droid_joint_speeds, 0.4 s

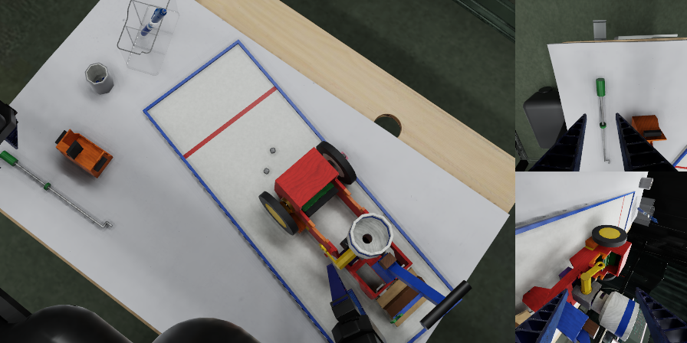R joints -22 -52 76 -98 95 19 -66, 299 -42 109, 50 74 -46, 2 52 85, 89. L joints 2 88 -44 -89 92 35 4, 154 510 65, 0 -1 -100, 100 -1 0, 40. Camera 146 -2 1197, 19 14 -97, 59 -81 0

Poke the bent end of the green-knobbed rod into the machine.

[0.00, 0.00, 0.00, 0.00, 0.00, 0.00, 0.00, 0.13, 0.04, -0.09, 0.12, 0.10, -0.09, 0.09, -0.01, 0.62]
